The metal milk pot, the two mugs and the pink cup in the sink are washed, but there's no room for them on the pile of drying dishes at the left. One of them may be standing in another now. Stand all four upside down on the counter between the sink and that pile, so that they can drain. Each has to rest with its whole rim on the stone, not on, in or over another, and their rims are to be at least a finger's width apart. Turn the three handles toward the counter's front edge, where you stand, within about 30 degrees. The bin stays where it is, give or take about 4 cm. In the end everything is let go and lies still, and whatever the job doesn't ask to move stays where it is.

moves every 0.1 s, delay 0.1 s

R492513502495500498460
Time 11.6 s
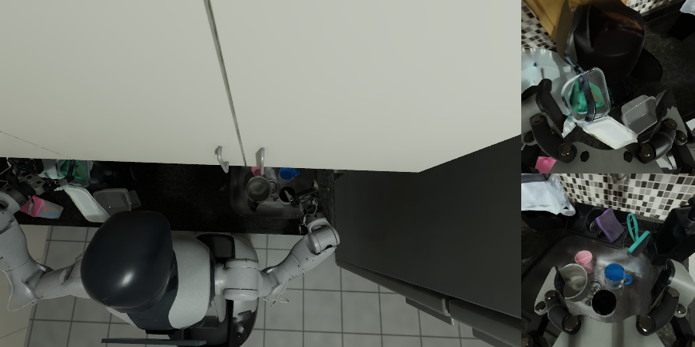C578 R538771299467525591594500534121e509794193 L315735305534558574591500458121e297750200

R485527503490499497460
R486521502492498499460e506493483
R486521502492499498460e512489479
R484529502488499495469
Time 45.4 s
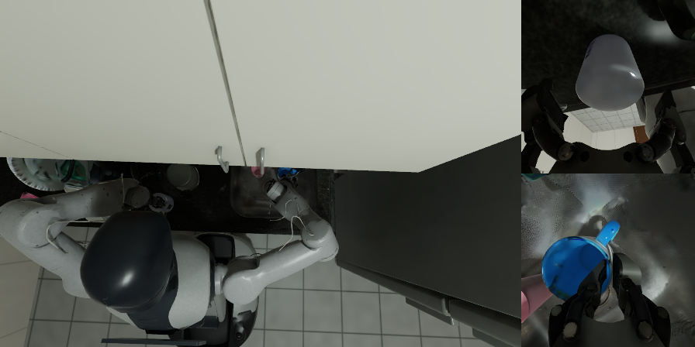C578 R540828316531579552580508441007e548719238 L383796279501600500594499466119e356664252

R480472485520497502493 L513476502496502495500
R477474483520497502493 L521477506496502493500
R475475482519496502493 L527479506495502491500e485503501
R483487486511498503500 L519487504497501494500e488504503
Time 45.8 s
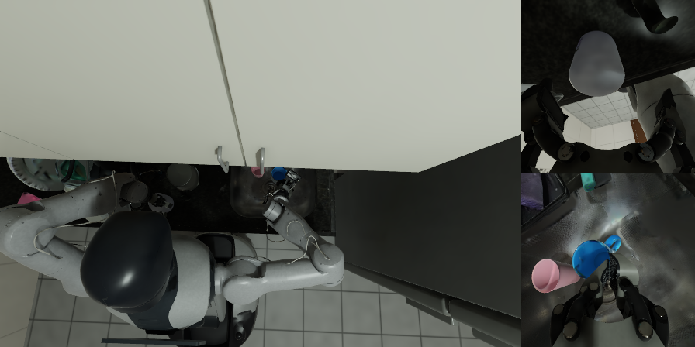C578 R532817311527561574584523451000e554725220 L389788279508599493593490464119e352662248

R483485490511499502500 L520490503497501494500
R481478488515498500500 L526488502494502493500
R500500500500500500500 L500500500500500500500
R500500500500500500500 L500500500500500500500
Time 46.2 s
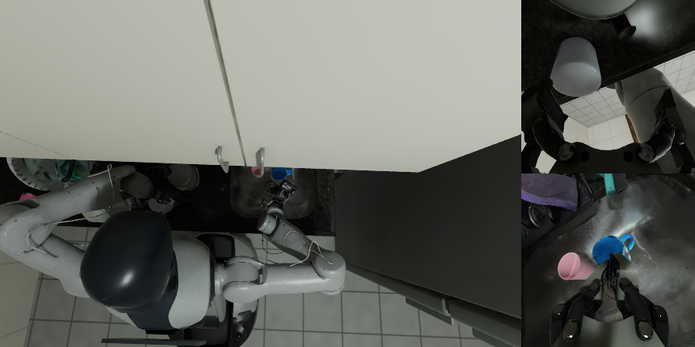C578 R526812306524550583585532457000e555726215 L397783281516598488591481464119e349663250

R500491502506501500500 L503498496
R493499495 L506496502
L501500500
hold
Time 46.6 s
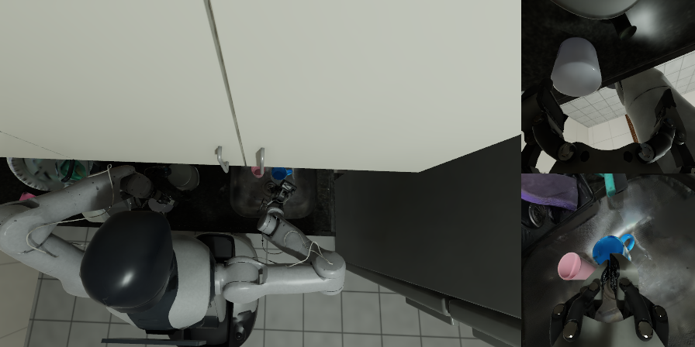C578 R526810306524548584584533457000e555729213 L397783280516598487591480464119e349663250

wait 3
R499503502499505504534
R497506505498510508534
R495507506499514513527
R496506507499516516508e485561474
R495504509499515515500
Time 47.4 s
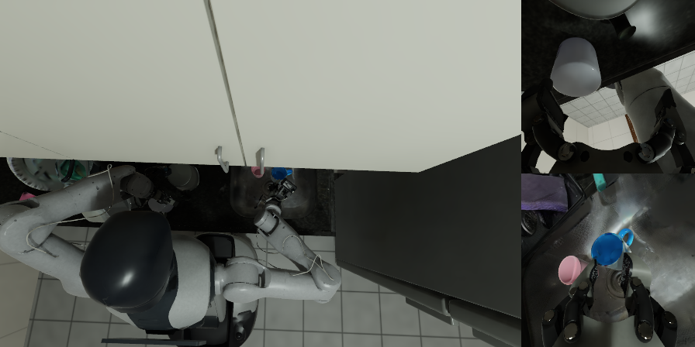C578 R525813307530554579574539445032e553746203 L397783280516598487591480464119e349663250

R495503509498515514500
R494504508497515514500
R494504508497515514500e484533510
R494504508496514514500e491518520
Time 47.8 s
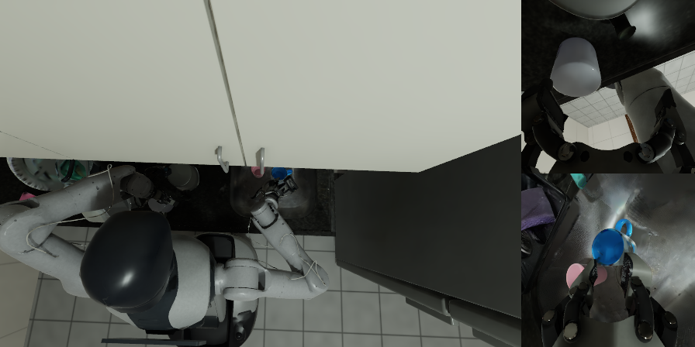C578 R524816309534564568552548429033e546763202 L397783280516598487591480464119e349663250

R495503509495513512500
R496502510494513511500
R495503509494513512500e497504528
R497501509494512511500
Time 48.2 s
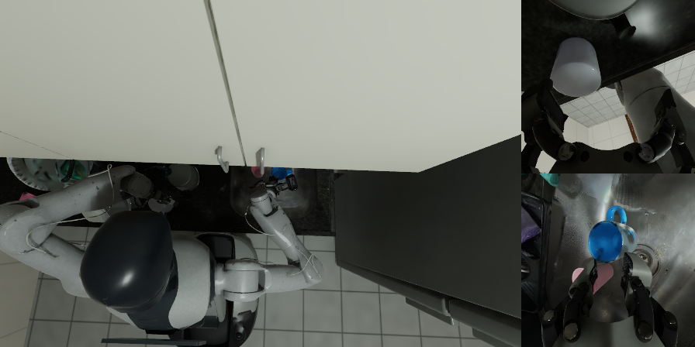C578 R522820311534577555528547416033e543768210 L397783280516598487591480464119e349663250

R498501509493512511500
R496503508492513512500e494504525
R497502508493513511500e497498526
R499501507493513510500
